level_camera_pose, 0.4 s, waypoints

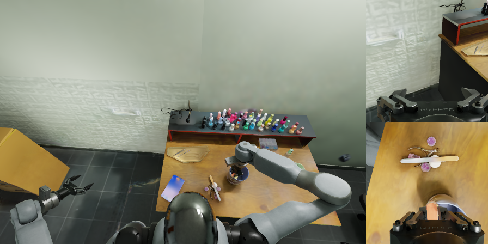R 286 1091 430, -1 100 0, -21 0 98, 21. L -587 988 376, 39 57 72, 88 0 -47, 102. Camera 1272, -2 78 62, 100 3 0
R572773358499600500479500598021 L353747344539557572588500453102

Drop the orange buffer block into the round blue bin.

R582773366500600500518500598000
